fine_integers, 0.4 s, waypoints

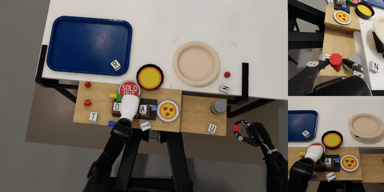R 371 -328 119, 18 71 -68, 96 2 27, 25, tips 0 100 182, 1 140 180, -8 100 123, -30 101 120, -51 110 120. L 428 105 37, 4 -33 -94, 100 0 4, 13, tips 12 111 183, 11 142 183, 14 106 127, 37 110 123, 59 116 121. Camera 226 54 1233, 22 2 -98, 9 -100 0
37088,-32814,11871,-17094,-19431,-9981,2456,-17,10031,18216,102,14046,17971,-794,10034,12344,-2975,10089,12001,-5129,11000,11997,42784,10507,3672,20293,20117,-3035,1266,1184,11145,18276,1120,14230,18302,1441,10573,12709,3683,11023,12304,5889,11597,12071

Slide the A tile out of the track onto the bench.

37063,-32803,11874,-17087,-19418,-9964,939,-14,9943,18246,100,14065,17975,-794,10034,12344,-2974,10089,11999,-5129,11000,11997,42684,8688,5321,19961,19959,-3679,1784,1184,11143,18277,1120,14228,18301,1441,10573,12709,3682,11023,12303,5889,11597,12070
